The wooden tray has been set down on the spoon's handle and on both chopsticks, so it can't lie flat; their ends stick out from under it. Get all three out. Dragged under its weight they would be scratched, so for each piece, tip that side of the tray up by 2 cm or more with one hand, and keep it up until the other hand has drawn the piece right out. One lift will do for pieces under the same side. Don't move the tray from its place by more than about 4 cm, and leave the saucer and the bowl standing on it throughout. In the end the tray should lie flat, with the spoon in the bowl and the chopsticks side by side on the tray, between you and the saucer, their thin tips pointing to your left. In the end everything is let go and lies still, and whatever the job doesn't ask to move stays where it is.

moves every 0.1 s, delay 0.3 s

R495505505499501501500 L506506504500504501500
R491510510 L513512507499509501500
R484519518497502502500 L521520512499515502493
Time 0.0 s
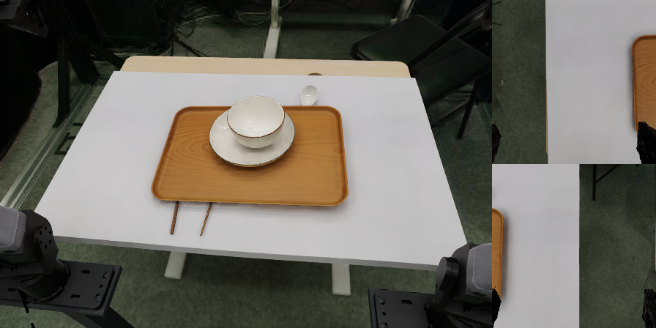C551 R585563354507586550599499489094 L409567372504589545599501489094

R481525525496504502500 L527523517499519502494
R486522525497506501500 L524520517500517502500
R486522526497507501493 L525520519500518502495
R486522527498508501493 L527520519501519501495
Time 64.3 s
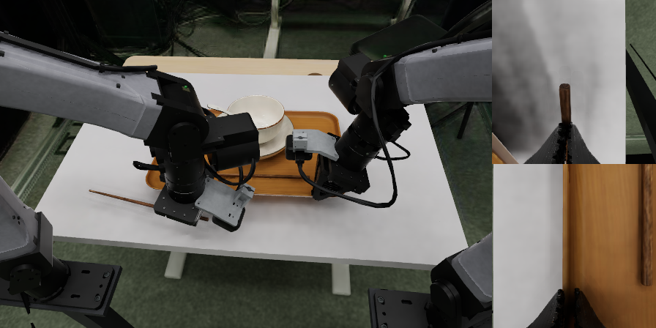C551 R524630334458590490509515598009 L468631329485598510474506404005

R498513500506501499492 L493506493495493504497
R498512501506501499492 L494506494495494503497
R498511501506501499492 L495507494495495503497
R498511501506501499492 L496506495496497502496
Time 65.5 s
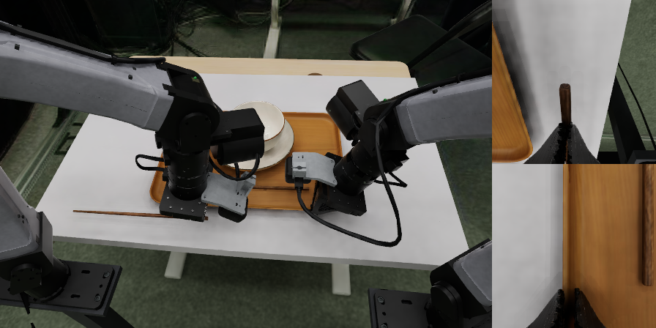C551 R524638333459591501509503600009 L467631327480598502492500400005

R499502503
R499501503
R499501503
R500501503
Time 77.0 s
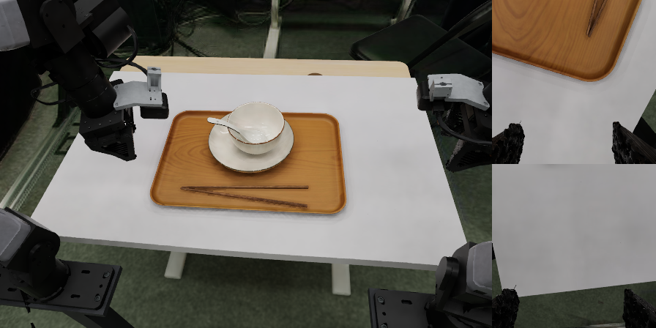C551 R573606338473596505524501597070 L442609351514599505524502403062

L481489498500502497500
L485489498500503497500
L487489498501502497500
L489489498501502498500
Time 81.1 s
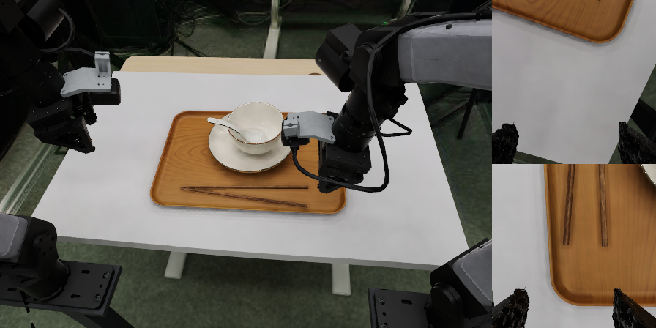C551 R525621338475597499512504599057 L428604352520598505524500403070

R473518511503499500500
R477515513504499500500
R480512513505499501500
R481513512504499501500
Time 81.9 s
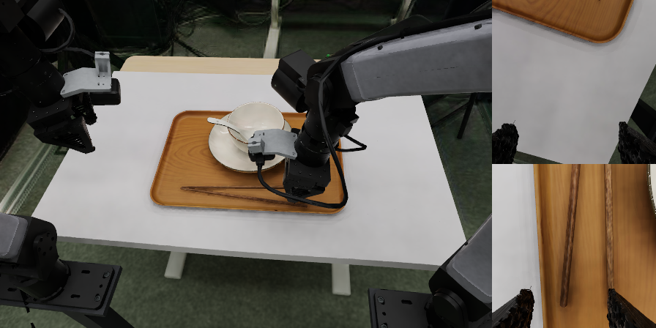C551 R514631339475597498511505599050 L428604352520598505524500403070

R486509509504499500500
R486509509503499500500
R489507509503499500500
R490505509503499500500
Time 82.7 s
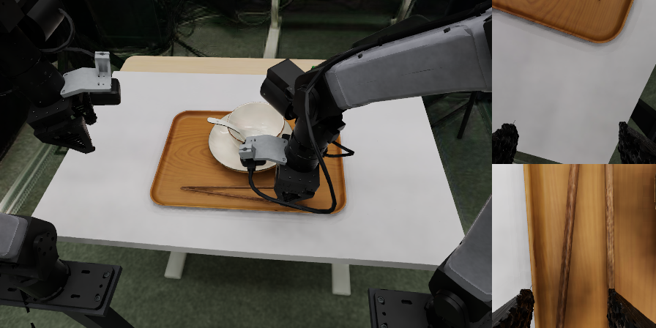C551 R510634340476597498511505599050 L428604352520598505524500403070

R493503506
R496502505
R498500503
R499500502
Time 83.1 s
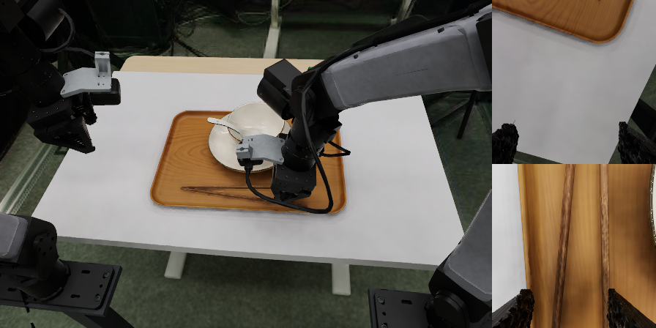C551 R509635341476597500510503599050 L428604352520598505524500403070

hold
hold
hold
hold
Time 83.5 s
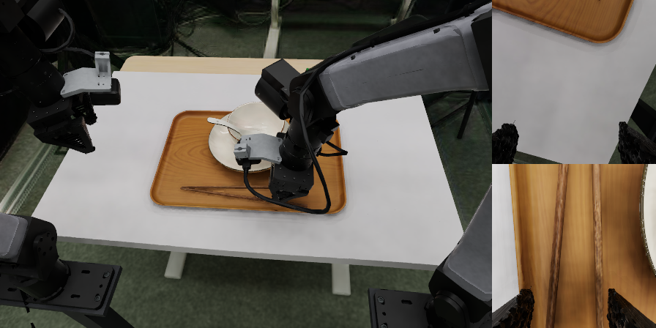C551 R508635342475597501510501599050 L428604352520598505524500403070

R501503500
R501506501
R501509502
R501508502
R502508501
R503509500
R504509499
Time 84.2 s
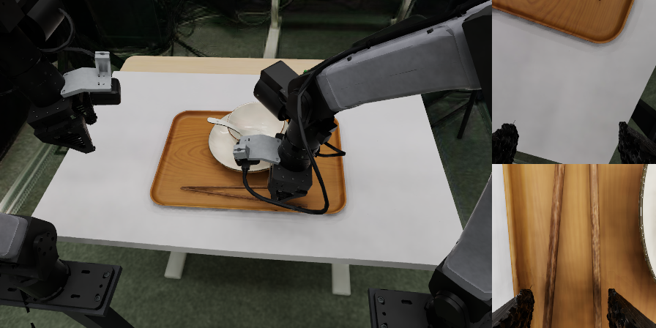C551 R508636343475597501510501599050 L428604352520598505524500403070

R505508498
R505507496
R506507495498499499486
R506507495498499499486
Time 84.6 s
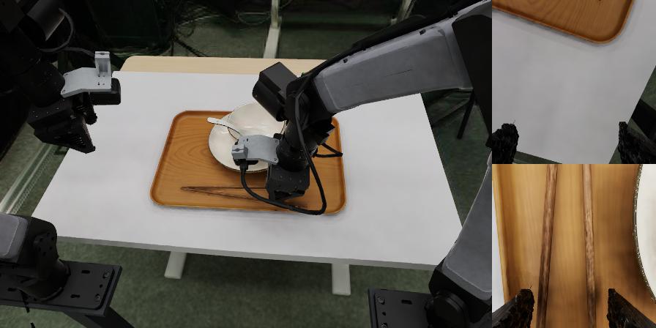C551 R507637344475597502510500599050 L428604352520598505524500403070

R507507495498499499493
R505506494
R504504496
R504503496
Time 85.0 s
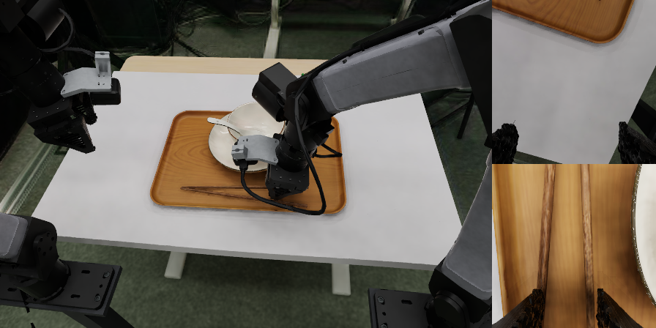C551 R507638344475597502510500599037 L428604352520598505524500403070

R504503496498499499490
R504503496499499499490
R504503498499500499495
R504503498
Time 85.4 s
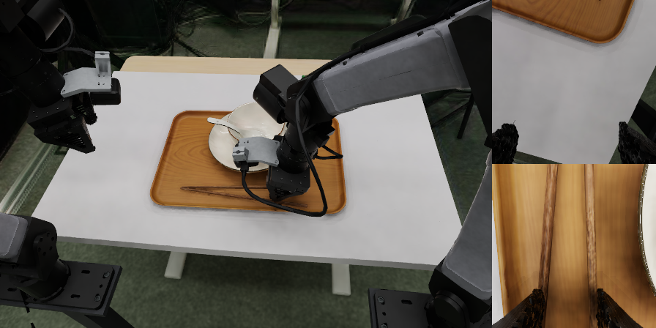C551 R507638343474597502509501600034 L428604352520598505524500403070

R504503498
R504503498
R504503498500500498492
R504503498499500498492
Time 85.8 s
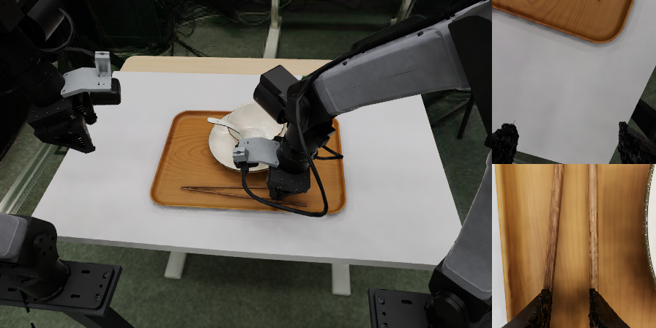C551 R507638343474597501509501600027 L428604352520598505524500403070

R504503498499500498495
R504502499
R504502499
R504502499
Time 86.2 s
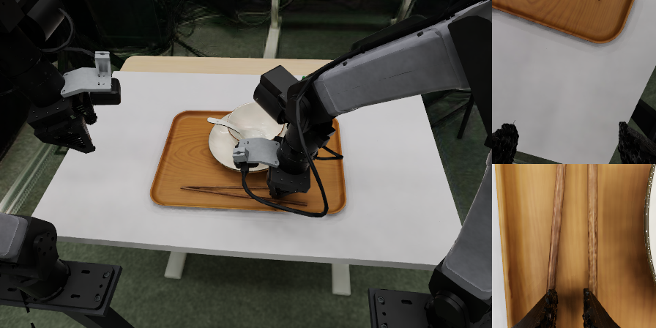C551 R507639343474597501509501600020 L428604352520598505524500403070

R503502499500500499493
R503502499500500499493
R503502499
hold
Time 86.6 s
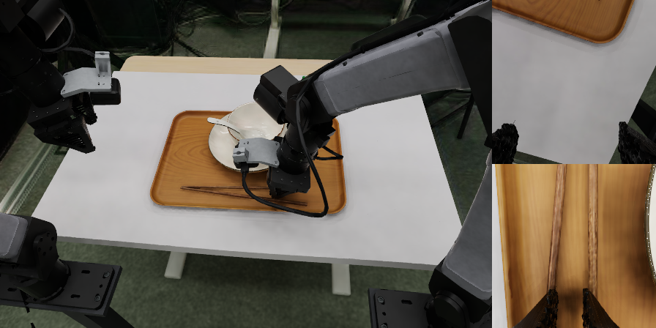C551 R507639343474597501509501600017 L428604352520598505524500403070

R498497502
R498497502
R498496502
R498497502
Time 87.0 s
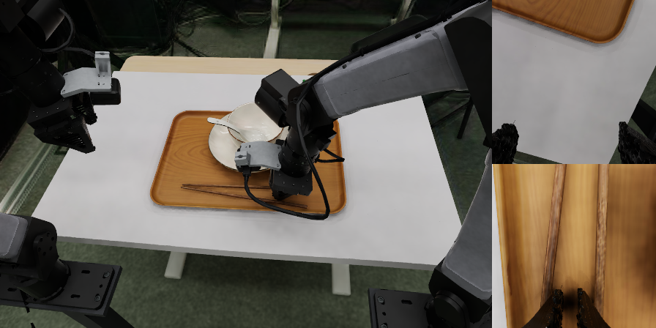C551 R508640342476597501509502600012 L428604352520598505524500403070

R498497502
R498497502
R498497502
R498497502
R498497502
R498497502
R499495501
R499494500
R499490500
R498487501
R495486501
R493484502
R491483503
R490483504501500502532
R489485505502501503532
R491486505502501503516
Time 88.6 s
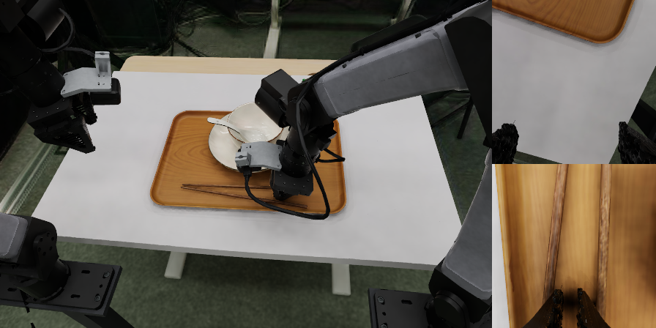C551 R509640342477597500509502600012 L428604352520598505524500403070

R492488503
R491488503
R491488504
R491488504502501503500
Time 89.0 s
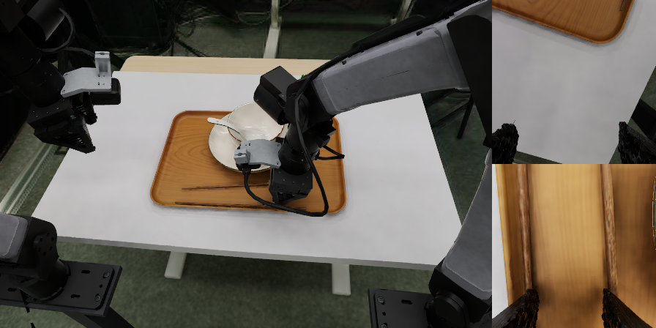C551 R508639342477597500509502600044 L428604352520598505524500403070

R492490503
R495493501
R497494501
R498494501
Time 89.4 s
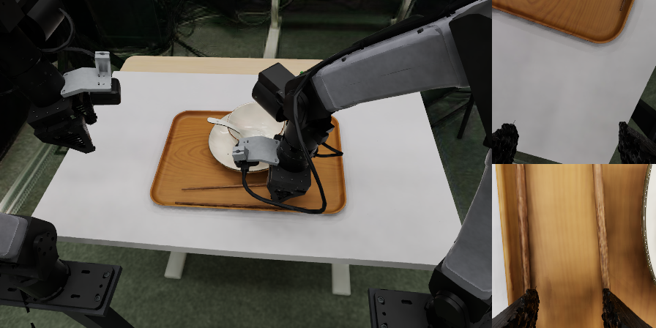C551 R507637343477597501509502600044 L428604352520598505524500403070

R498494501
R498496501
R498498500
R499500500
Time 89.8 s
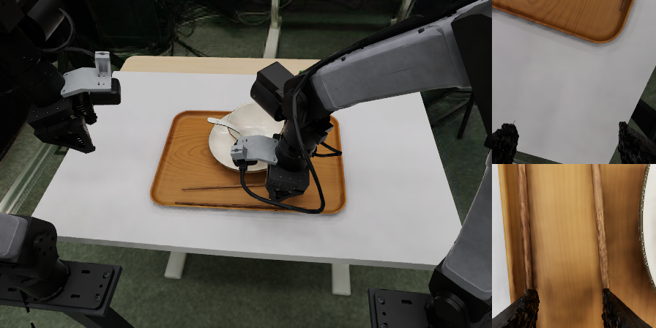C551 R507637343476597501510501600044 L428604352520598505524500403070

hold
R502501504499497500491
R505501508499494500491
R505502507499495500500
R508506506499494499483
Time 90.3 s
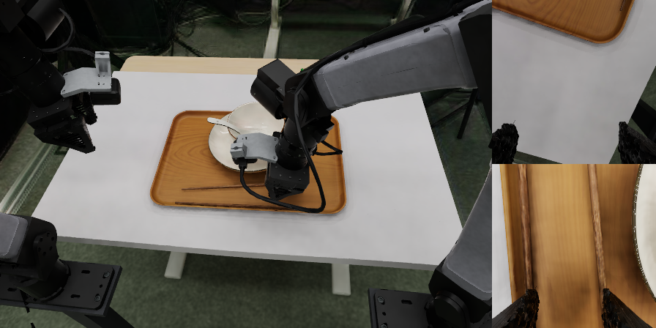C551 R506636343475597502510501600042 L428604352520598505524500403070

R510509504498493498483
R510509505497492498491
R510510506497492499500
R510512506497492498500
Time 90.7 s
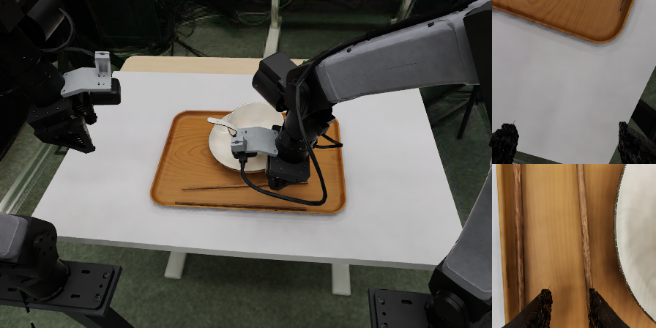C551 R507634345474596503506499600023 L428604352520598505524500403070

R511513504496492498500
R508513502496494498500
R506512500496495498500
R505512498496496498500
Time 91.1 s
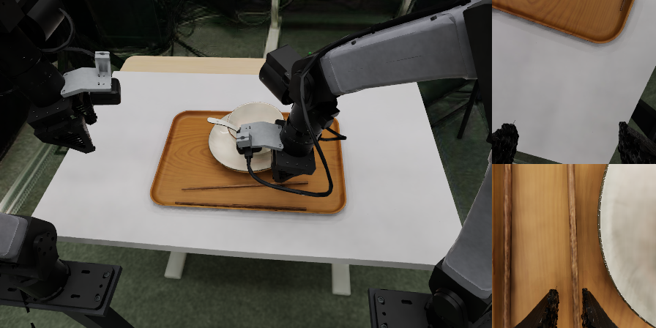C551 R508633348473596502501498600018 L428604352520598505524500403070

R505512497496497498500
R505512497496498498500
R505512497496498498500
R505511498497499498500
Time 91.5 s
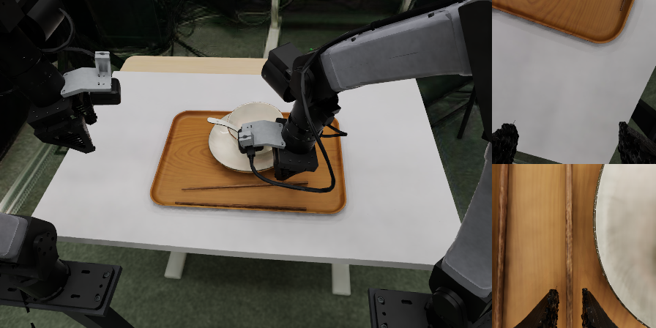C551 R509633349474596501498498600018 L428604352520598505524500403070

R503506499
R501503499
hold
hold
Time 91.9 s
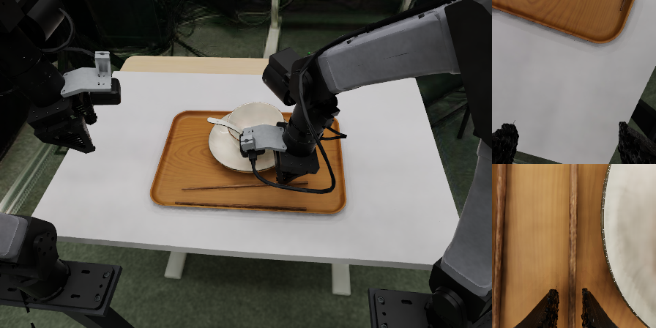C551 R510636349475597499496501600018 L428604352520598505524500403070

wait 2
R501504499
R501507500
R501508500
R500509500
R500510501
R500510501
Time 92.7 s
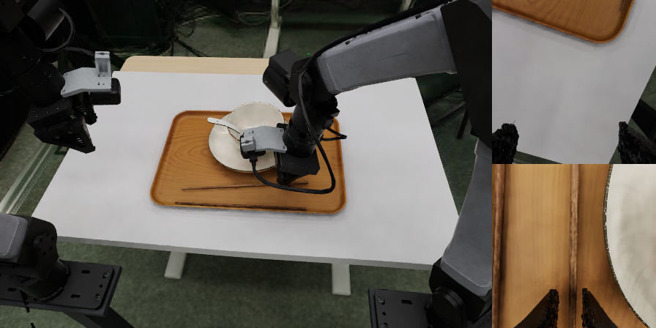C551 R510637349476597498496501600018 L428604352520598505524500403070

R500511501
R500511501
R500510501
R500511501
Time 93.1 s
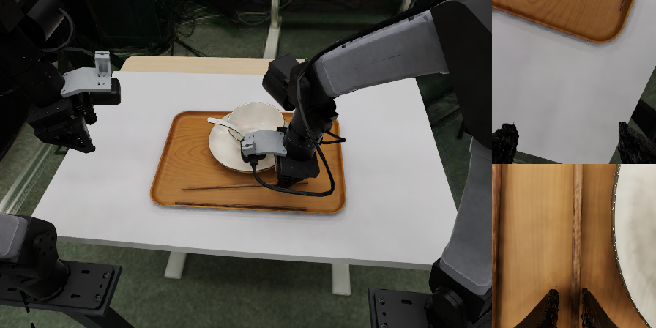C551 R510639348477597496496503600018 L428604352520598505524500403070

R500513501
R500500500500500500500
hold
R500499500
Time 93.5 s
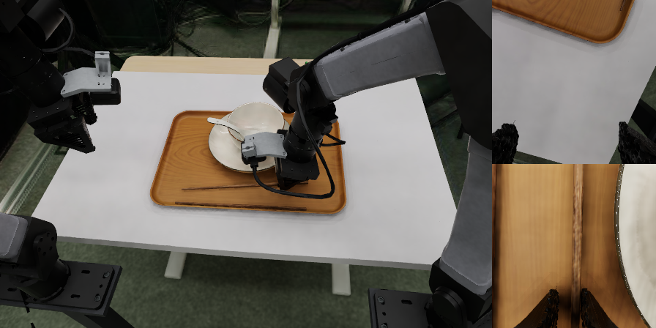C551 R511640348476597496496503600018 L428604352520598505524500403070

R500499501
R500498501
R500497501
R500497501
R500497501501500500482
R500497501501500500482
R500497501501500500495
R500497501
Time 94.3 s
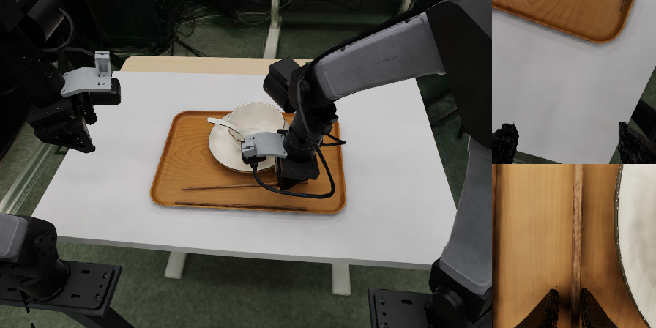C551 R511640348476597496496503600012 L428604352520598505524500403070

R500497501
R500494501
R500491501
R499489498503502501496
R498487495504503501496
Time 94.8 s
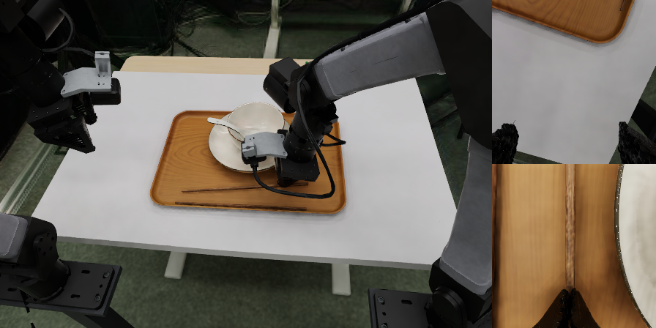C551 R511640348476597496496503600005 L428604352520598505524500403070

R497488489504506501496
R498492484502508500496
R498498485501507499496
R498500489502507500496
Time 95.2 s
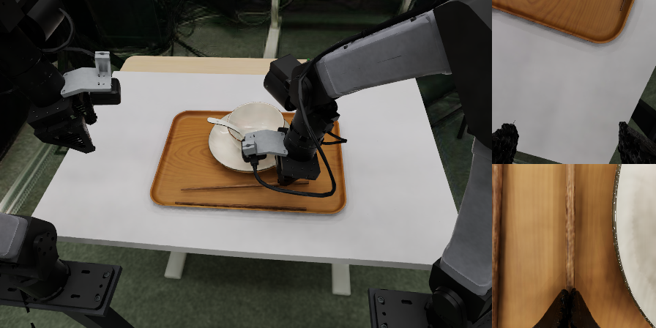C551 R511638348475597497497502600005 L428604352520598505524500403070

R499500492503507500496
R499498492503507500496
R497497494504507501496
R497497498505506501496
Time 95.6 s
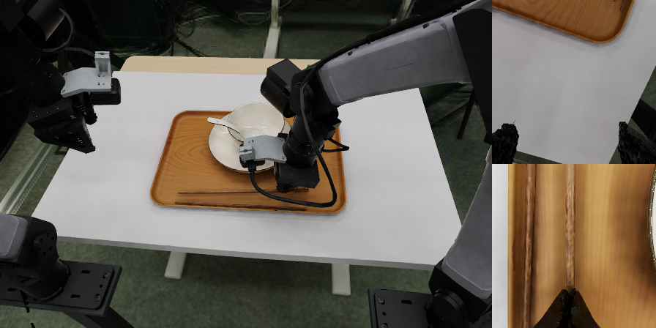C551 R510637342476597496501504600005 L428604352520598505524500403070

R498501500504505501496
R497504502504504501496
R497504502504504501496
R498503502504503500496
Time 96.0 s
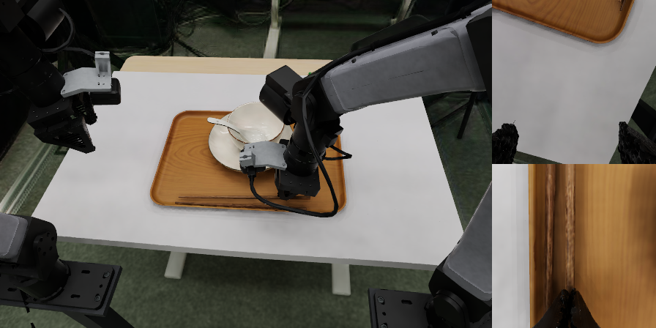C551 R510637339477597497505505600005 L428604352520598505524500403070

R498502503504502500496
R498501503504502500496
R498501503504502501496
R498501503504502501496
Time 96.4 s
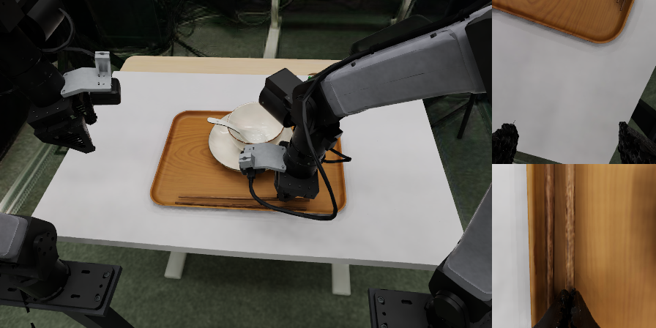C551 R510638339476597497507504600005 L428604352520598505524500403070

R499500502503502501496
R499498503503501501496
R498497503
R499498501
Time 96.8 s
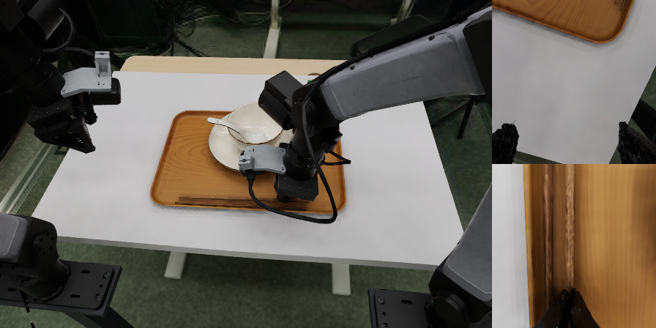C551 R510639339477597499507503600005 L428604352520598505524500403070

hold
hold
hold
hold
